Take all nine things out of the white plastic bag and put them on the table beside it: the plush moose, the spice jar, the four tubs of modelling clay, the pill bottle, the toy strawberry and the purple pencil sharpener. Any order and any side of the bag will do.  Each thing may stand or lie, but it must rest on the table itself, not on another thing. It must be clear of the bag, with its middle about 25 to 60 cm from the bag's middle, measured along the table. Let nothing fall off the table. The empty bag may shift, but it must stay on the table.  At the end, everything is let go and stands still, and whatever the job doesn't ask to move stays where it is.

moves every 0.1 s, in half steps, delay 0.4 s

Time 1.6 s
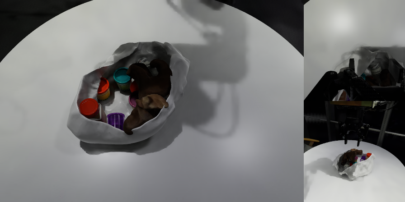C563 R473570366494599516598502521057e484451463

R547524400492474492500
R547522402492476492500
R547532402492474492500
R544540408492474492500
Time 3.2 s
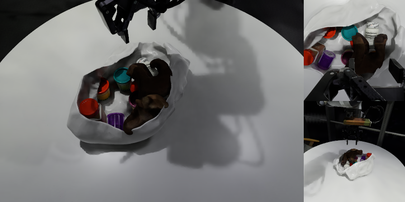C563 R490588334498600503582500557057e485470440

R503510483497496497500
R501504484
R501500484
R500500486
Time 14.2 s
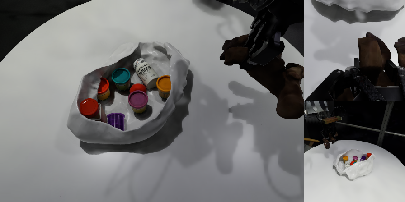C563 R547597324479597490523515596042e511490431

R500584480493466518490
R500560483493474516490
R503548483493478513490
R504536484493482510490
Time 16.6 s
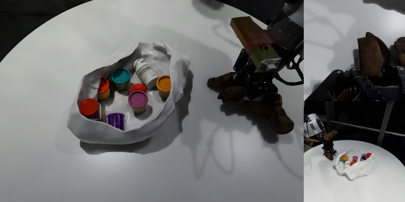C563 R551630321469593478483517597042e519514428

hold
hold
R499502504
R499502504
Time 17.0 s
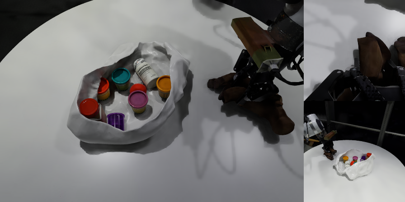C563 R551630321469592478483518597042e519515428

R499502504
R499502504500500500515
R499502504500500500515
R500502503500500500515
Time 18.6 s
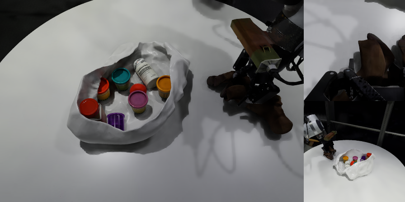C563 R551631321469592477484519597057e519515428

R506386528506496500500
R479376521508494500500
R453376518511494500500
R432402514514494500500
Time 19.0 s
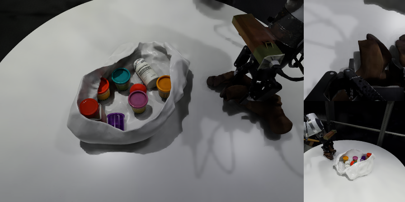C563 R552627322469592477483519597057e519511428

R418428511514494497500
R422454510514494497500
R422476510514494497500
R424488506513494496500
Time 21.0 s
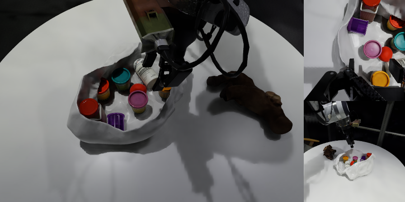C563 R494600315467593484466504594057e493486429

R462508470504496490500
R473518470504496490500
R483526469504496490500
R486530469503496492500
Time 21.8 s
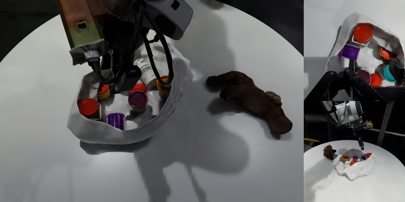C563 R474599313468594486461500592057e484487429

R494522475501500490500
R494522475501500490500
R499520476501500490500
R504518476501500490500
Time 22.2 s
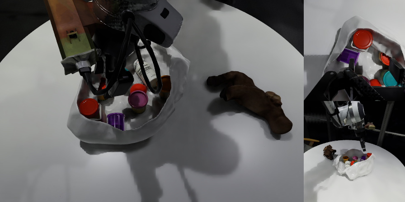C563 R471601312468594487460499592057e483490428

R508516477501500490500
R511514477501500490500
R511514480501502490500
R510514482501502490500
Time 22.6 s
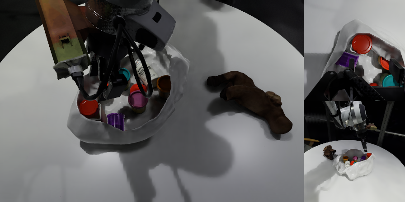C563 R468602311468594487459498591057e482491427

R506510483501502493500
R501500482
R500490480
R500484486
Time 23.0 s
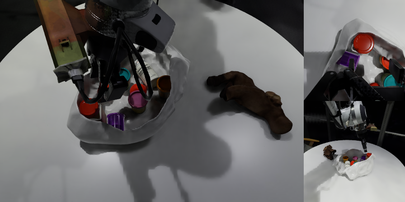C563 R469604311469594488459499591057e481492427

R501486493
R501492499
hold
R500500506
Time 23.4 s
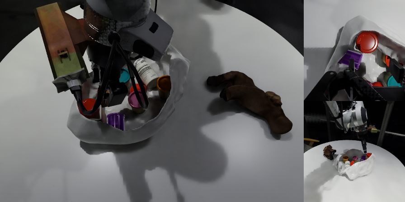C563 R470606309472595488459499591057e481495426

R500500506
R500500506
R500500506
R500500506
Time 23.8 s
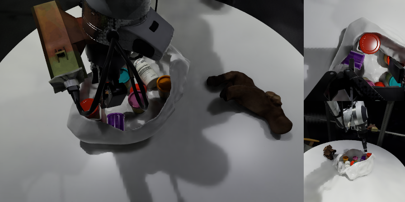C563 R470604308472595488459500591057e481496425

R500500506
R500500506
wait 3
R500496500
R500496500
R490514496499502501500
R480532494499504501500
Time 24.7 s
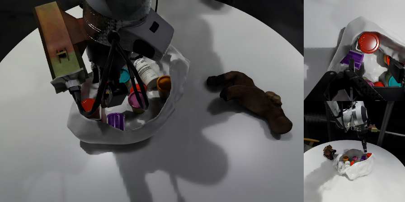C563 R470605308472595488459499591057e481496425

R482534493
R480546489
R484550484
R484550479496504499500
R486546475493504499500
R489534472493504499500
R487528470493504499500
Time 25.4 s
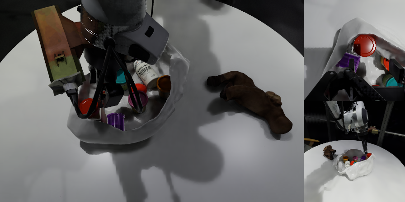C563 R467608310471595490460497592057e480497425

R486524472493504499500
R483524472493502499500
R480526472494502497500
R480528472494502497500
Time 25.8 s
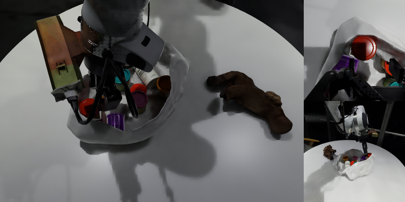C563 R466613310471595490460497592057e480500424

R482526473
R486526477
R490524479
R493518479
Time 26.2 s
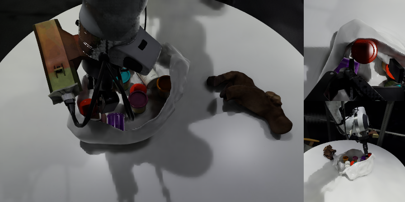C563 R465614309471595490461498592057e480501424

R494516477
R493514476
R493512479
R494508483
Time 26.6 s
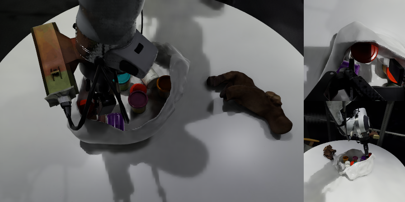C563 R463615309471595490461498592057e479503423

R497502489
R499498493
hold
R503496500
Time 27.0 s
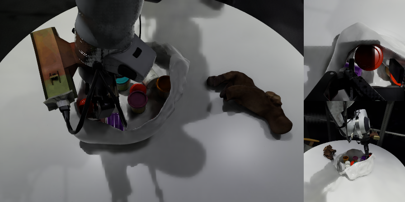C563 R463617308471595489462499592057e479505423

R503498503
R503498503
R503498503
R503498503
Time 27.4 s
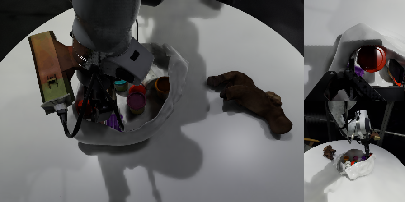C563 R462618306471595488461500592057e478507423

R503498503
R503498503
R501498504
R501498504
R501498504
R501498504501500501460
R501498504501500501460
R500498503501500501460
R499498504501500501460
R499498504501500501460
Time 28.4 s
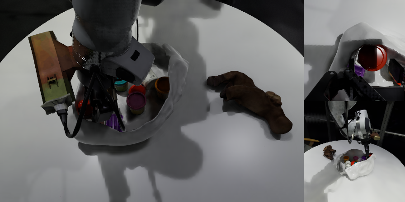C563 R462617306472595488461500592056e478507423

R499498504501500501460
R499498504501500501460
R499498504
R500498503
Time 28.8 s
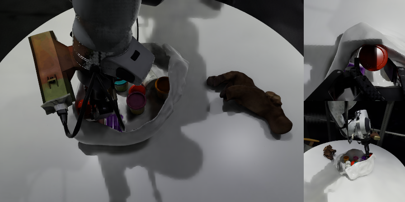C563 R463617306472595488461500592042e478507423

hold
hold
R504486504
R507472507
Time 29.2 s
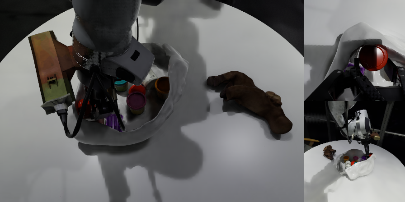C563 R462617306472595488461500592042e478507423

R513448513
R517428517
R516412518
R514404517
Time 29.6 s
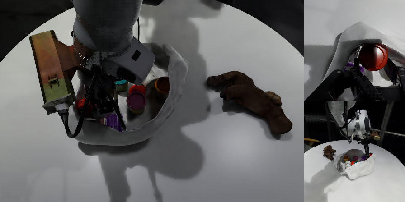C563 R463617306472595489461500592042e479506423

R511404517
R510406516
R511408514
R511410514
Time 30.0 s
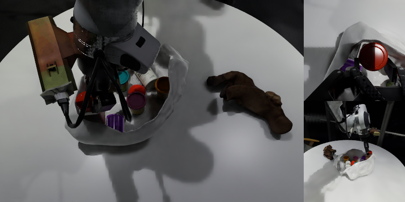C563 R465609307471595488460499592042e479500424

R503412511
R493414513
R470426513
R451438513
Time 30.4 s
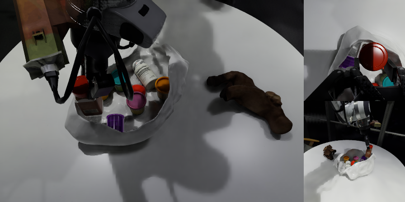C563 R466595308470595488461499592042e480491427

R456462510
R470480507
R490494504
R504498501
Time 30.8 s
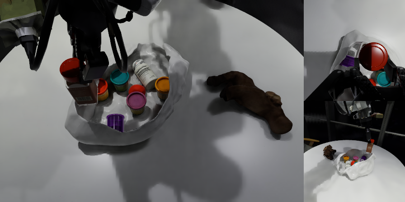C563 R464583309470595489461499592042e480485430

R508498500
R504496499
R499494499
R496496499
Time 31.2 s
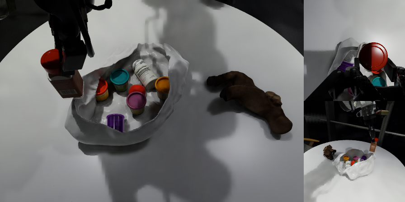C563 R459579310470595489462498592042e478482432

R496498499
hold
R501502496
R501502496
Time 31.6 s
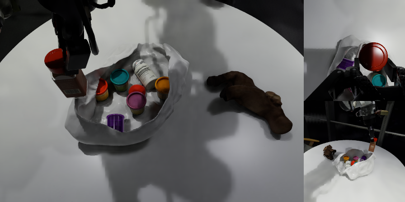C563 R460579310471595489461499592042e478482432

hold
hold
hold
hold
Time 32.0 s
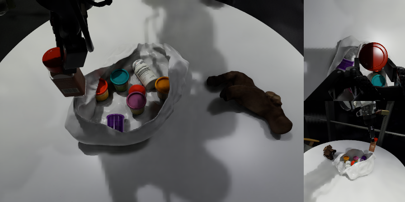C563 R460579310471595489461499592042e477482432

hold
R476500504
R451500510
R426500514
R411500518
R408498521
R411498521
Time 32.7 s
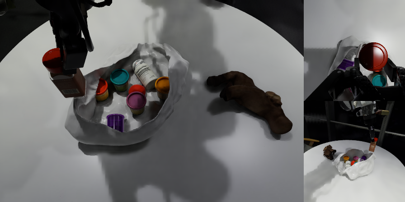C563 R459579310472595488461500592042e477482432

R415500523
R417502521
R419508521
R418514520
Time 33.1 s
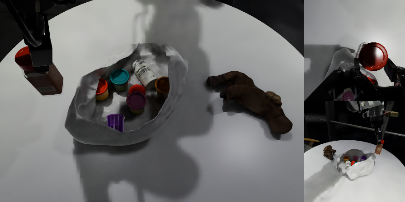C563 R446579312472595488461500592042e472481433

R421524520
R422532518
R428548513
R434560510
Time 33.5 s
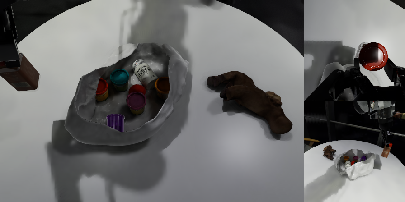C563 R433580315472595488461500592042e467481435

R442574504
R451582501
R460588497
R467592493
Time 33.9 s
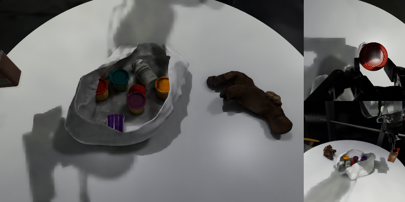C563 R421584318472595488462500592042e462482436

R475592489
R479586484
R480568480
R482558479
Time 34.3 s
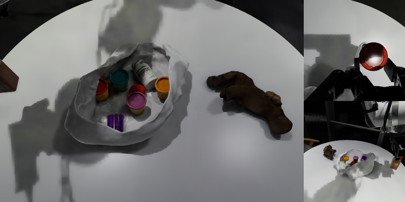C563 R414595321472595489462500592042e459486435

R483548477
R484542479
R486538480499500507490
R486532480499500507490
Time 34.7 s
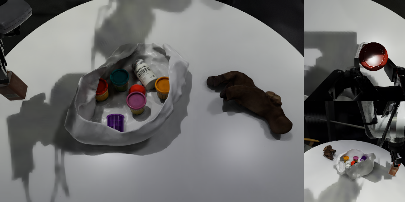C563 R413607322474596489462500592042e457492432

R486530480499500507490
R486528480499500507490
R487528482499500507490
R487528482500500508490
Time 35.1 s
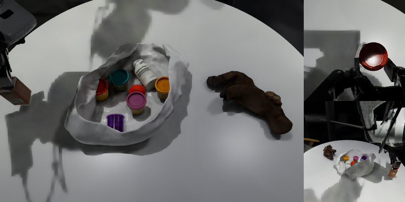C563 R413612322474596489462501592042e457496431

R487524482500500508490
R487518482500500508490
R487514482500500508490
R489510483500500508490
